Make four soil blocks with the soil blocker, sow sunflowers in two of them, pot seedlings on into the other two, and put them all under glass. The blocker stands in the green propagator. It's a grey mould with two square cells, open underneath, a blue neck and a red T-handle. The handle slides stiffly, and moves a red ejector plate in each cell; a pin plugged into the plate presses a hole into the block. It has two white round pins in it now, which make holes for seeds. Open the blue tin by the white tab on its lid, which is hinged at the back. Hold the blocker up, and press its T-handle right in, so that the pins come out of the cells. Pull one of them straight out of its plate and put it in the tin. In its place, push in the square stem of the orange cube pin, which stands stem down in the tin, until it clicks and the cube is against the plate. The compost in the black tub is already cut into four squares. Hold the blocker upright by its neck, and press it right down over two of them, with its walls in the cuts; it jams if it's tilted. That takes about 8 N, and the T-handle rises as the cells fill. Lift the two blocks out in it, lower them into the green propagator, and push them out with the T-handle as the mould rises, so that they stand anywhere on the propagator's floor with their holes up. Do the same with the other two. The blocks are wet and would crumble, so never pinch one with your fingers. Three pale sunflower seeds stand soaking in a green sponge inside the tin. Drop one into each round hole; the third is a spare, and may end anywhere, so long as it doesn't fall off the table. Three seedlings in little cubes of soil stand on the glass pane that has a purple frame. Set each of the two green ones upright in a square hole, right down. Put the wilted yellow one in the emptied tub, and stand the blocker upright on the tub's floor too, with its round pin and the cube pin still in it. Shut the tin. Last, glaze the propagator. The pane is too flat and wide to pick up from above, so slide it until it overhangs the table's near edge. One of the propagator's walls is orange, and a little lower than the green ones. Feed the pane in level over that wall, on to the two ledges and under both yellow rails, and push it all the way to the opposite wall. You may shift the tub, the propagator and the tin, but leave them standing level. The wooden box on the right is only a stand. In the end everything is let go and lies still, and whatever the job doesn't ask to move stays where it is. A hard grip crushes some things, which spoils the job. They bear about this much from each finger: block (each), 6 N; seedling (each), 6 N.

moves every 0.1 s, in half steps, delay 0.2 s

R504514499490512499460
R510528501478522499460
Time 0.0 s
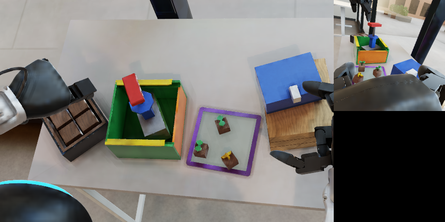C561 R508676329414510551548479585100e512670249 L413673342482597516593512535098e380648286

R512536500471528498460
R512538500469530496460
R512540500469530494460
R510536499471528496460
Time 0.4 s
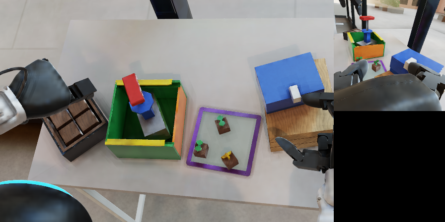C561 R510680329421517559558488580059e511670248 L413673342482597516593512535098e380648286

R508528499477522497462
R503518508488512498474
R500512514492506497489
R500512516494504497500
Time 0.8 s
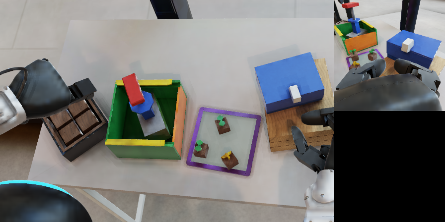C561 R512686328431527567570500572007e510671249 L413673342482597516593512535098e380648286

R500514512494506497500
R500514512494506499500
R500512514496504499500
R502510512
